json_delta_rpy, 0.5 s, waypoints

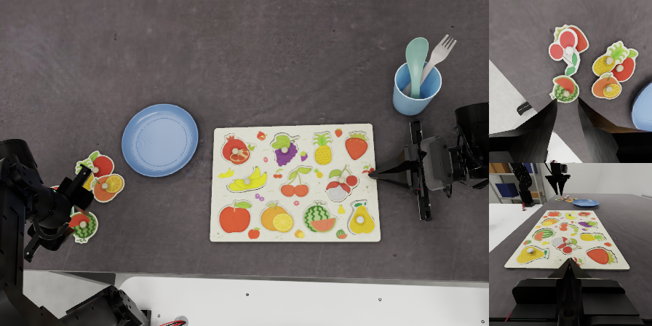R 266 -110 13, -3 93 -37, 100 3 0, 0. L 171 410 45, 5 4 -100, 87 -49 2, 33. Camera -3 1 842, 33 14 -93, 4 -99 -13

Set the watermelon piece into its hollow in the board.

{"right": {"position": {"x": 0.1, "y": -2.9, "z": -7.6}, "rotation": {"roll": -2.3, "pitch": 0.2, "yaw": -0.5}}, "left": {"position": {"x": 0.0, "y": 2.5, "z": 0.0}, "rotation": {"roll": 1.1, "pitch": 0.2, "yaw": 0.5}, "grip": 0.39}}
